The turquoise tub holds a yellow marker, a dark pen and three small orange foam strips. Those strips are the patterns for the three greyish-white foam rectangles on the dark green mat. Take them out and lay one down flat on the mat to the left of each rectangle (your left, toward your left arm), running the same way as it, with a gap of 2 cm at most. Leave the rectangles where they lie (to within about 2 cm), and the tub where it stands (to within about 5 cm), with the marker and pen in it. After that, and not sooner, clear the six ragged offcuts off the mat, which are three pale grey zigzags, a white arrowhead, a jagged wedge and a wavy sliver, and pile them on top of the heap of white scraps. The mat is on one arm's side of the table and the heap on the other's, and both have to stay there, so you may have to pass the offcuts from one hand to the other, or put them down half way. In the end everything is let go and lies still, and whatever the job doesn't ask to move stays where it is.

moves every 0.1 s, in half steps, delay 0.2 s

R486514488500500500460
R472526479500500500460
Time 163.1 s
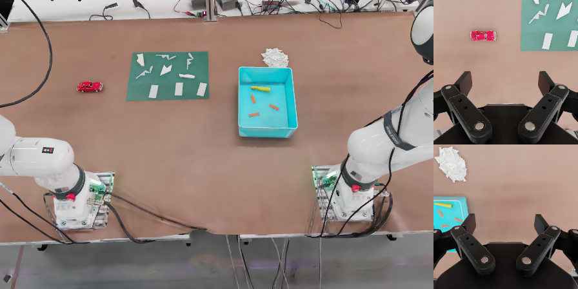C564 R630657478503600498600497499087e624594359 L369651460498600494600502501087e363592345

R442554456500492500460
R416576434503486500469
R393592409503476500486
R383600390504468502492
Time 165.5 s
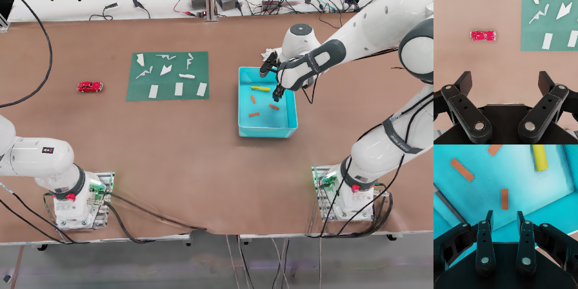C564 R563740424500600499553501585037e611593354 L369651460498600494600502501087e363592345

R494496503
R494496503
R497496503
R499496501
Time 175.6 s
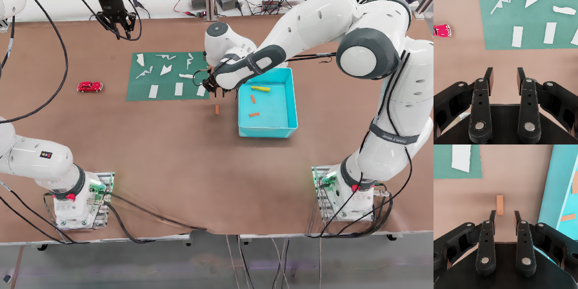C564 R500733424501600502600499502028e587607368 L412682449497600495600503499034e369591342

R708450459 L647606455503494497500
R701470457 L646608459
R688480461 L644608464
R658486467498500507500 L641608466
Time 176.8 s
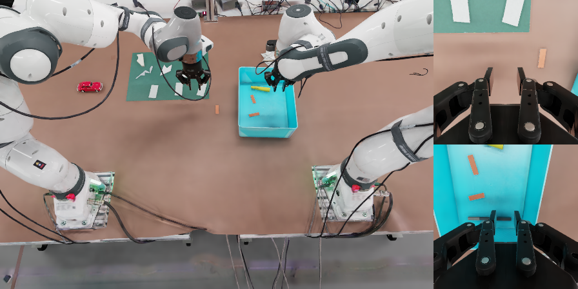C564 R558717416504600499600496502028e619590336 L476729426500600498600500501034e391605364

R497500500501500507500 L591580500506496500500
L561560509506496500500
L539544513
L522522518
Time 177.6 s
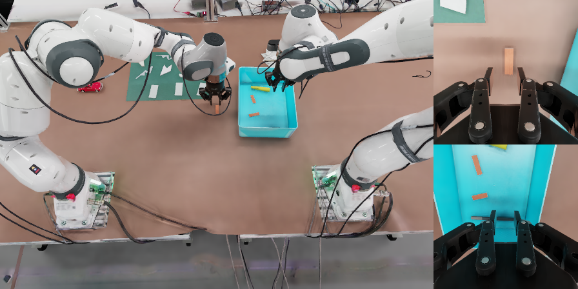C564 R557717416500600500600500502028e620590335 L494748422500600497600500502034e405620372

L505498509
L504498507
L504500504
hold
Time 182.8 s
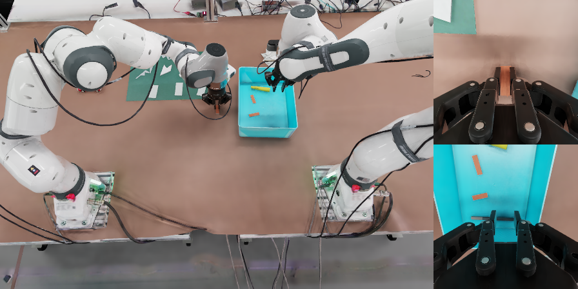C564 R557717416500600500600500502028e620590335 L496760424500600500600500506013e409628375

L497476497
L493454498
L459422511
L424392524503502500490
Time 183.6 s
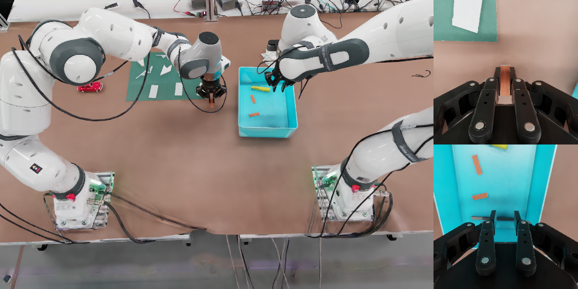C564 R557717416500600500600500502028e620590335 L487751429500600498600500504013e402621375

L305464538506506497490
L311474538506506497490
L315480539507508496490
L318480542507508496490
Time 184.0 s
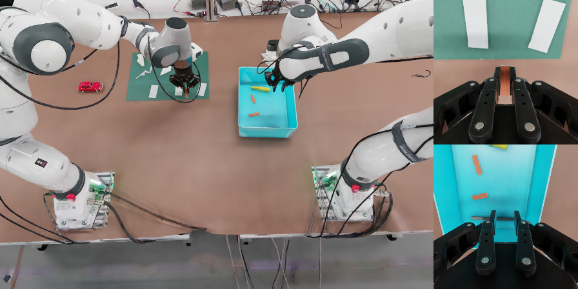C564 R557717416500600500600500502028e620590335 L457745437498600497600502500013e388610372

L327486544509506497490
L337492543509506497490
L362504537509506497490
L383514533509506497490
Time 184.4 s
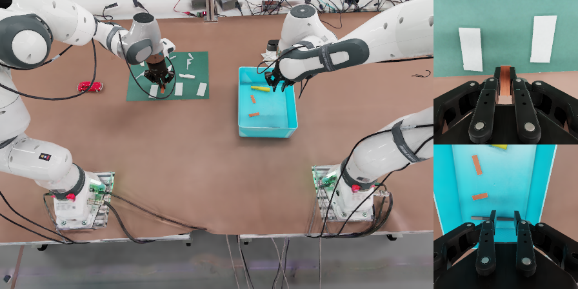C564 R557717416500600500600500502028e620590335 L430746444499600496600501496013e378605371

L417526523509506497490
L446536518509504497490
L477538513509504497490
L493536512508502500490
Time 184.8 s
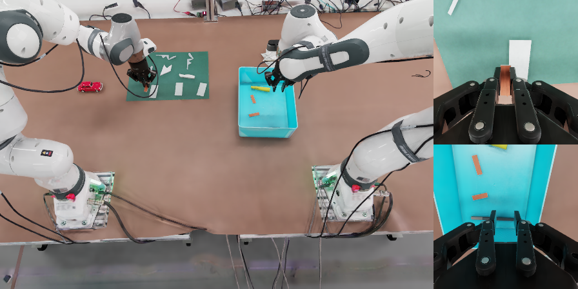C564 R557717416500600500600500502028e620590335 L411750448499600496600500494013e372605372

L501526513508502500490
L501518516510502502490
L499510520510502502490
L499506520510502502490
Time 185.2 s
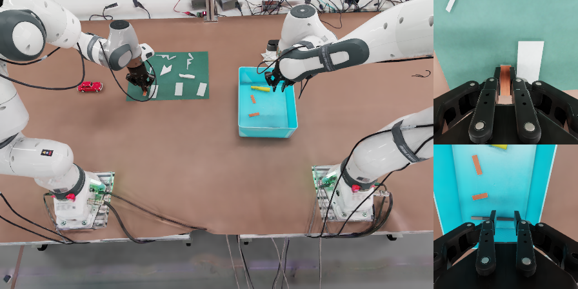C564 R557717416500600500600500502028e620590335 L410757447501600495600499493013e372607375

L498500521510502502490
L499496523511502503490
L499492523511502503490
L499492523511502503490
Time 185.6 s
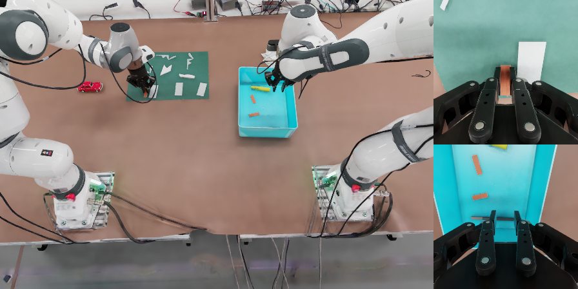C564 R557717416500600500600500502028e620590335 L410759447501600495600498494013e372608377

L499490523511502503490
L498490521510502502490
L499492517508500503490
L500492508
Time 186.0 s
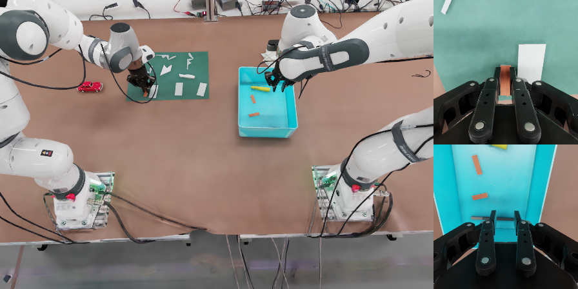C564 R557717416500600500600500502028e620590335 L410759448501600497600499492013e372609377

L501494504
L500494500
L499494499
L496494498
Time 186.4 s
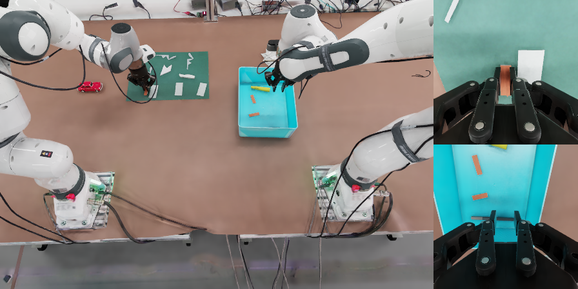C564 R557717416500600500600500502028e620590335 L410759450500600500600500492013e373609377

L496494498
L496494498
L497496497
L497498494
L497500494
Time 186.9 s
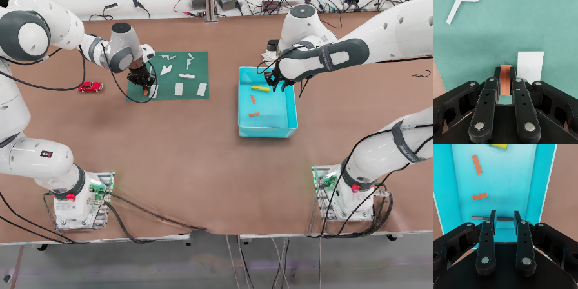C564 R557717416500600500600500502028e620590335 L410758451500600500600500492013e373608376

L497502494
L497502494
L497500494
L499500496
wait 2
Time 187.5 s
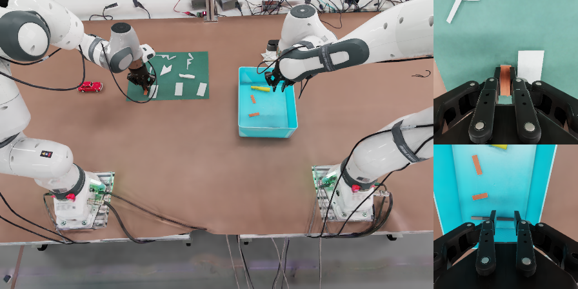C564 R557717416500600500600500502028e620590335 L410758450500600500600500492013e373608376

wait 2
R523500498 L499498499499500499514
R543500496 L500500500499500499512
R588500489 L500500500499500499512
R631498484 L501500499499500499505
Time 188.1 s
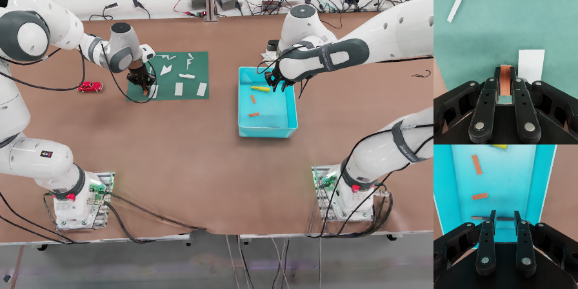C564 R557717416501600499600500502028e620590335 L409758450500600500600500493016e373608376

R671496474 L504476499
R691492466 L506454497
R685490461504496504500 L516406496500506500500
R671490457504496504500 L527366494500512500500
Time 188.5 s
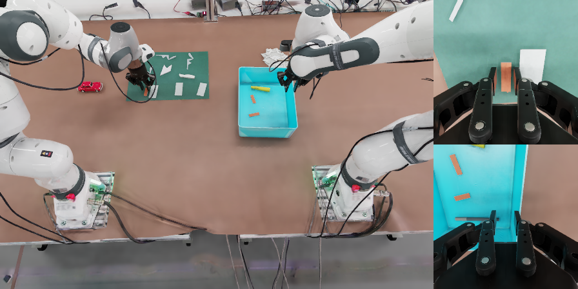C564 R573718417502600497600498500028e624590331 L409757450500600500600500493025e373607375

R640492459505494506500 L563346482500524497500
R616494463505494506500 L596340473500534497500
R583496469504494504500 L633370463499544496500
R559498472504494504500 L661400458499550496500
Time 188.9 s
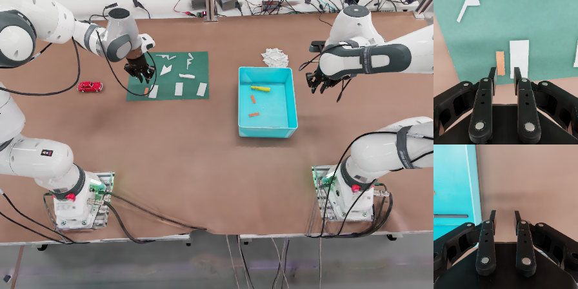C564 R598717414502600497600498500028e632592318 L414740449498600500599502487025e372601366

R532500478504494504500 L682442458497556494500
R516502482504494504500 L695470457495558494500
R508502485503494503500 L698492460495562494500
R506502486503494503500 L699506467495566494500
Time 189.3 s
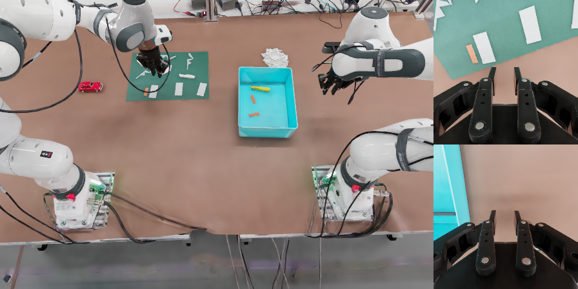C564 R607717412501600498600499500028e634594311 L435723441498600502593503463025e375597356

R506502486503494503500 L702516473494570497500
R506502486503494503500 L703522477494570497500
R506500489503496503500 L709522477494570497500
R506498492 L712522477494572497500
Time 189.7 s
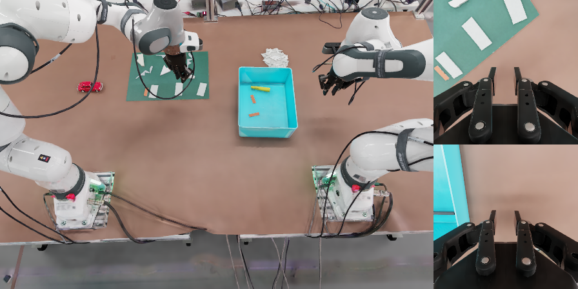C564 R607717411501600498600499501028e634594311 L462720432499600502577502436025e382600359

R502498496 L710522476494570497500
L712522474494570497500
L712524474496568498500
R498502504 L713526473494566500500
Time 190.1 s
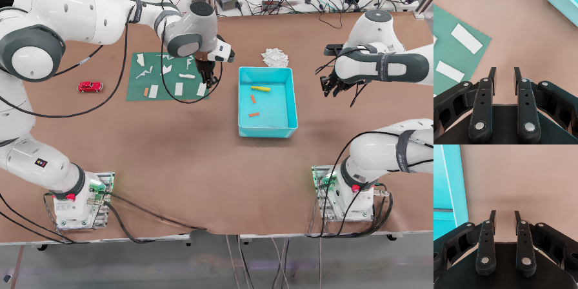C564 R608717410500600499600500502028e635595308 L489720425499600502550502413025e393608367

R500502506 L713540473494562500500
R500502506 L713554473493558498500
R500502506 L685594480495552494500
R500502506 L655630489496548493500
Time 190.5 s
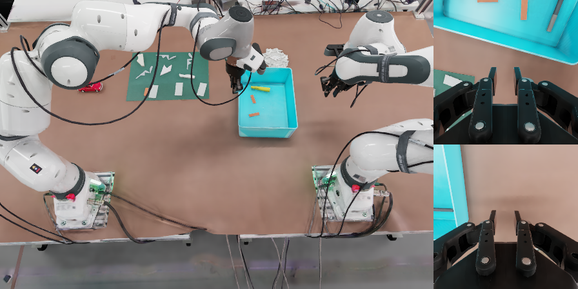C564 R608717409500600499600500502028e635596307 L517719417499600502519502402025e409623371

R498502504 L603650502496538493500
R500502503 L565650511496530493500
R500502503 L536620515497520494500
L525590518500512494500
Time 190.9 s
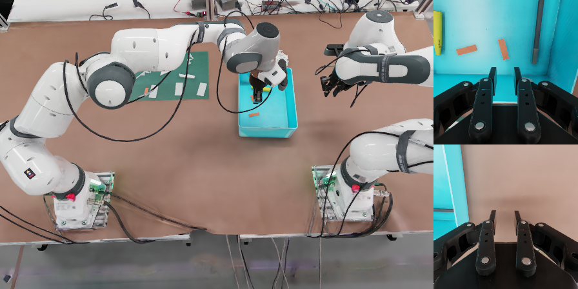C564 R608717410500600499600500502028e635596307 L537732412501600500496500400025e424643370

L521556513503508494500
L520534509504506496500
L518526508503506497500
L515526505503506497500
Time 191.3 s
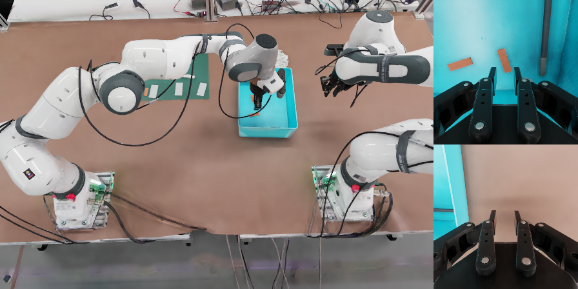C564 R608717410500600499600500502028e635596307 L539743414503600498492498400025e426652371

L514528503503506497500
L513530502501506499500
L513528502
R500498503 L511522503
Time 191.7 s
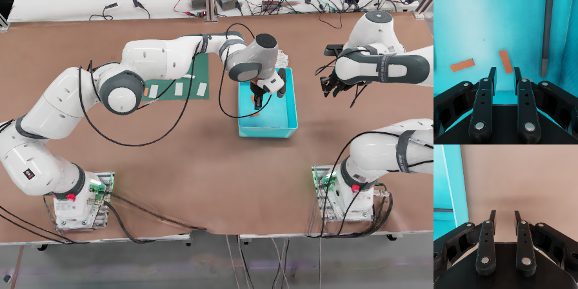C564 R608717410500600499600500502028e635595307 L539743414503600499491499400025e427653371

L510514505
L507504504
L501496504
L499492501
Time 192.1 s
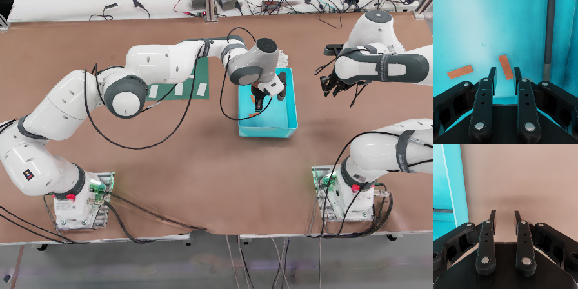C564 R608717410500600499600500502028e635595308 L541747414504600499489500401025e428656370

L497494500
L494496497
L496498496
L496498496
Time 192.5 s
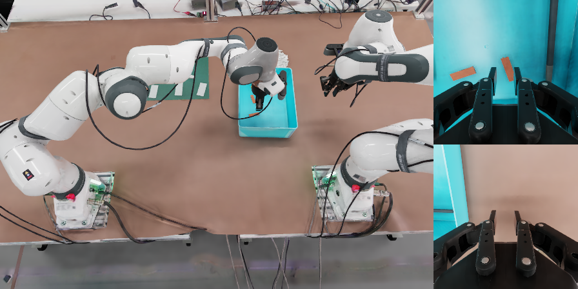C564 R608717410500600499600500502028e635595308 L541746415504600499490500401025e428657370

L494498497
L494498497
L494498497
L493514496501500501525
L493532496500500503525
L493548496501500501524
L497560500500500500511
L501564501
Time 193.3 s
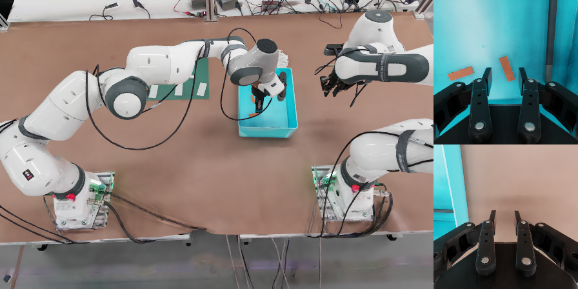C564 R608717410500600499600500502028e635595308 L541748414503600499489500401044e428657370

L506562503
L508550503
L511538503
L513524505
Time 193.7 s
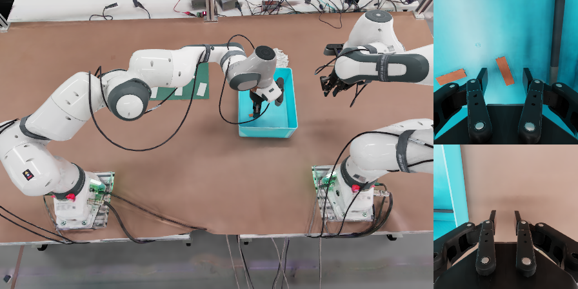C564 R608717410500600499600500502028e635595308 L539755414502600499489499401049e428659371

L512514507
L514508509
L514508509
L514508509
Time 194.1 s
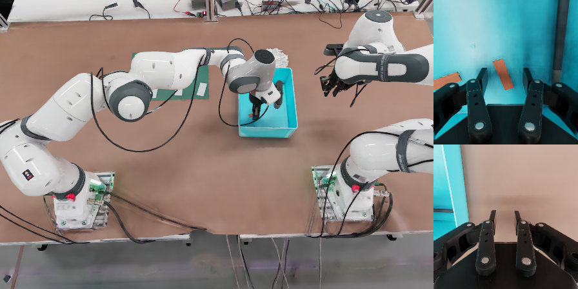C564 R608717410500600499600500502028e635595308 L539758413502600498489499401049e429661371

L512508507
L511510506
L508508503
L506506503
hold
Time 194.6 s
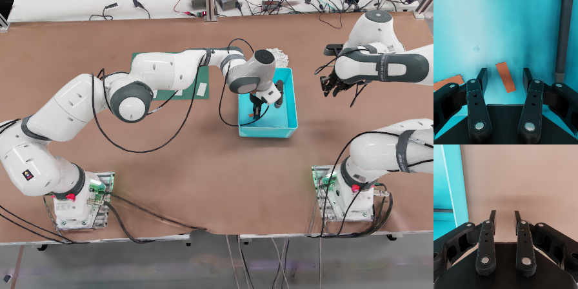C564 R608717410500600499600500502028e635595308 L540759414503600499489500401049e429662370

hold
hold
L497496500
L496498498
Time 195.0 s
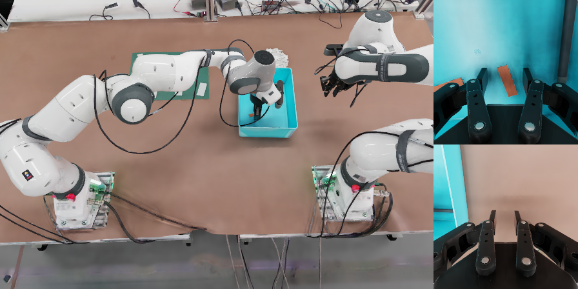C564 R608717410500600499600500502028e635595308 L541760414504600499489500401049e429664370

L497498497
L497498497
L497498497
L496498498
L496498498
L496498498501500501460
L496498498501500501460
L496498498500500500460
L497498497500500500468
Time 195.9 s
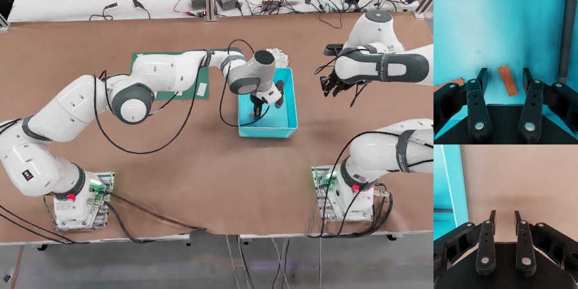C564 R608717410500600499600500502028e635595308 L541759415504600500489500401041e429664370

L496500498500498500485
L497500500500498500488
L497500500500498500488
L497500500500498500488
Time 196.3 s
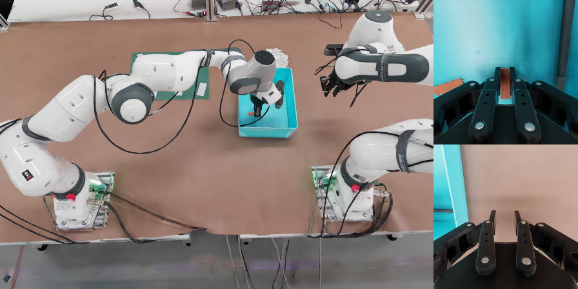C564 R608717410500600499600500502028e635595308 L541759414504600500489500401013e429663370

hold
hold
hold
hold
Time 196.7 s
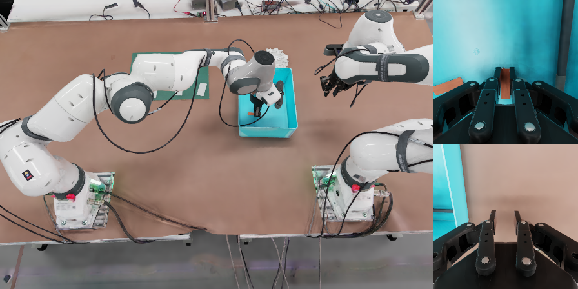C564 R608717410500600499600500502028e635595308 L541759414504600500489500401013e429662370

hold
hold
hold
L501478501
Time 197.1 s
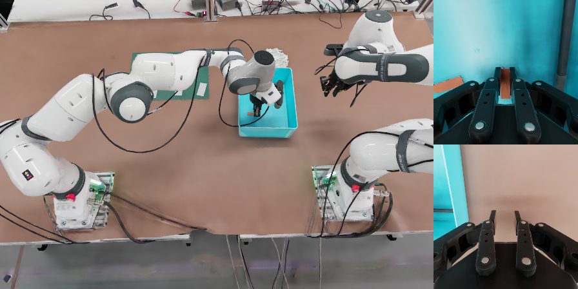C564 R608717410500600499600500502028e635595308 L540759414504600500489500401013e429662370

L501456501
L500408500500494500490
L497370497499488501490
L476338501496476507490
L455322501491468511490
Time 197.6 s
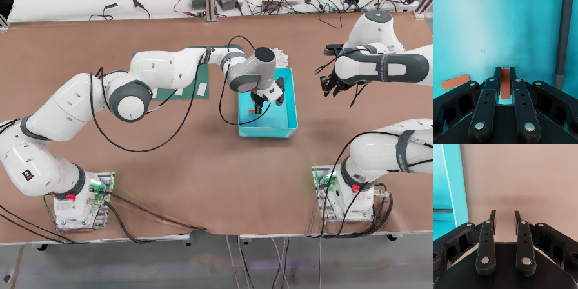C564 R608717410500600499600500502028e635595308 L542753416505600502491502400013e428659370

L412350517488458508490
L377386530489452505490
L340440543490446504490
L316476546491444503490
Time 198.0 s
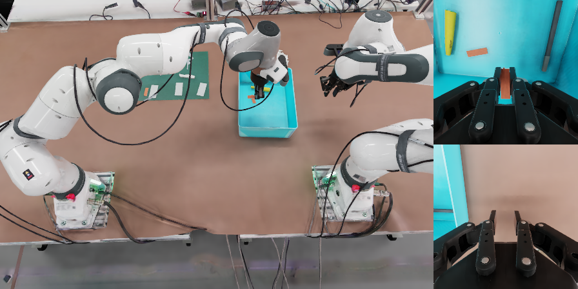C564 R608717410500600499600500502028e635595308 L536729419502600503508503400013e424645370

L309496545493440501490
L309502539494436500490
L315498537494432500490
L322492538496432498490
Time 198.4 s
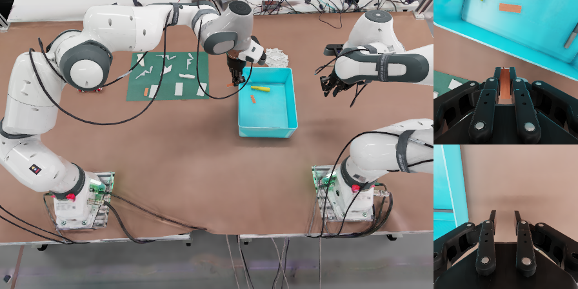C564 R608717410500600499600500502028e635595308 L512724431500600501537501407013e408627375

L329486543499430499490
L334484546500430497490
L339490547500432497490
L344496547499432496490
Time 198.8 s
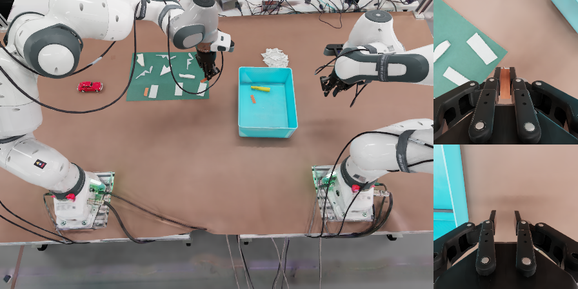C564 R608717410500600499600500502028e635595308 L483725440499600500568501427013e394614373

L354518549500436494490
L363538549500436494490
L393568540500440494490
L418590533499444493490
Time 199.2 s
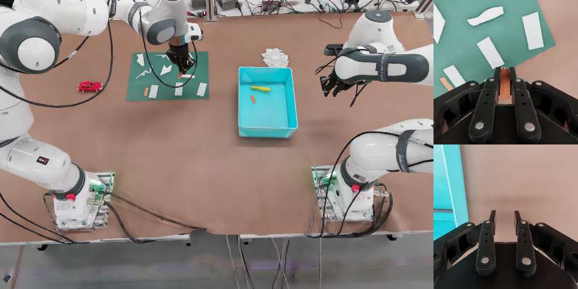C564 R608717410500600499600500502028e635595308 L455727450497600500589502455013e385607370

L460600521499450493490
L490606515499454493490
L515596513497464494490
L528586512499472496490
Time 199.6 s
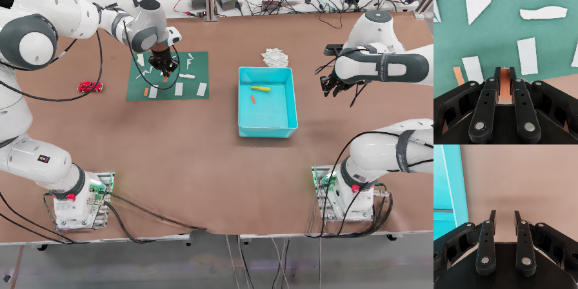C564 R608717410500600499600500502028e635595308 L437740454497600501599503483013e381607372

L535564514499484496490
L536546518502492496490
L536530521
L533522524
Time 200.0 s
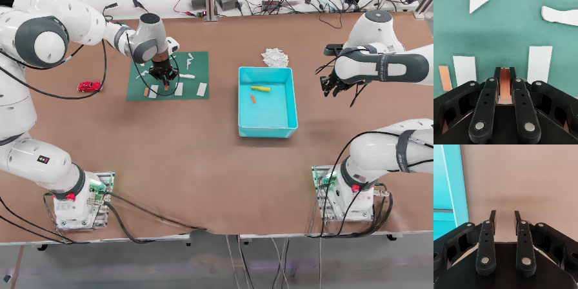C564 R608717410500600499600500502028e635595308 L436753453498600499600502498013e383612378

L533518524
L530516524
L532512522
L530510524
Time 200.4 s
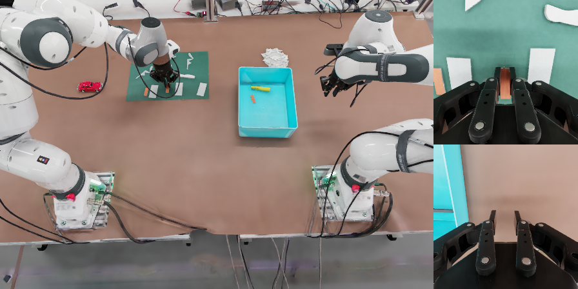C564 R608717410500600499600500502028e635595308 L436756453499600499600501499013e384614379

L533506524
L532506525
L533504524
L532504522
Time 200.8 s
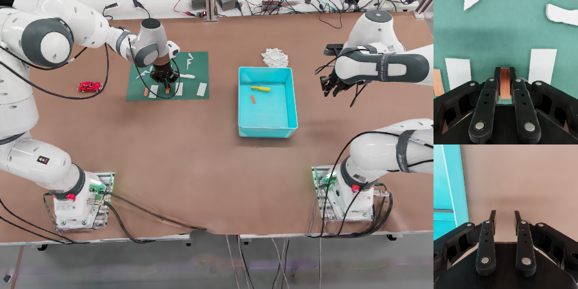C564 R608717410500600499600500502028e635595308 L436757453499600499600501500013e384614379

L528504521
L521504516
L511502512
L503498506
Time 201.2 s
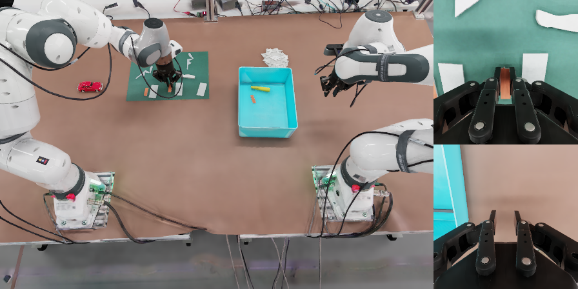C564 R608717410500600499600500502028e635595308 L439757455500600500600500498013e386616380

L497496500
L494494497
L495494494
L496494493
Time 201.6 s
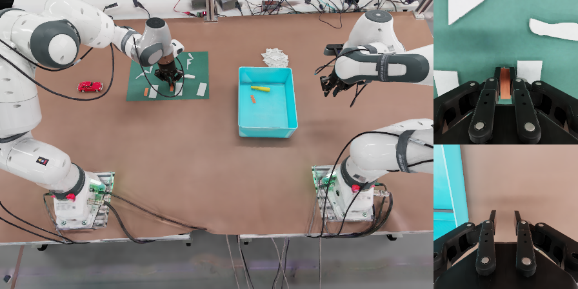C564 R608717410500600499600500502028e635595308 L440758456500600501600500498013e387617381

L496494493
L496494493
L497494494
L497494494
L499494496
L499494496
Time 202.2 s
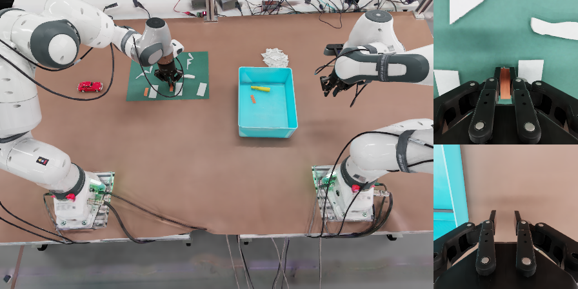C564 R608717410500600499600500502028e635595308 L440758456500600500600500499013e386617381

L499496496
L499500496
L499502496
L499502496
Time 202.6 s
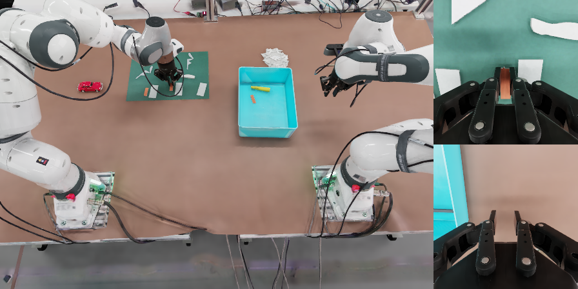C564 R608717410500600499600500502028e635595308 L440757456500600500600500499013e386617381

hold
hold
hold
hold
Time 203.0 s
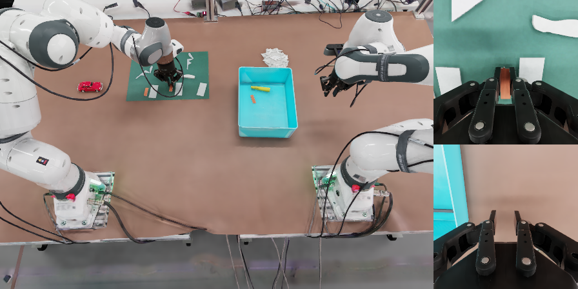C564 R608717410500600499600500502028e635595308 L440758456499600500600501499013e386617381

R476502506 L501500501500502500514
R454504513500502500500 L501500501500502500512
R404506527500520500500 L501500501500502500512
R360510541501536501500 L501500501500500500505
R319518555500556503500 L496480501
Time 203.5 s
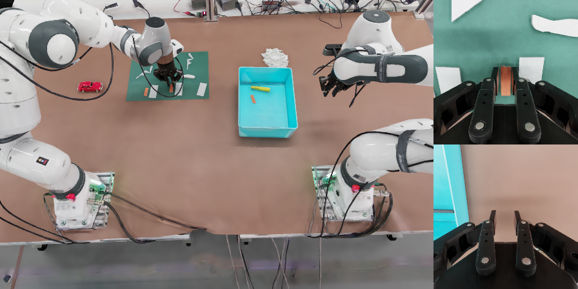C564 R606717410501600500600499500028e634595309 L440757455499600500600501498022e386616381

R297528564496570504500 L492460500
R287538568491582505500 L461424493
R283544572490590507500 L428396485
R281546574490596507500 L389380475
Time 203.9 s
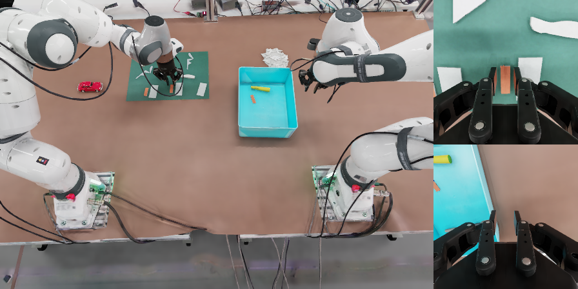C564 R585715415502600504596499472028e628592317 L440755456500600500600500498025e385615379

R280546575490600510500 L361374466
R285556575491602508500 L344382460
R292566577493600507500 L339390454
R325602568493594504500 L347404454
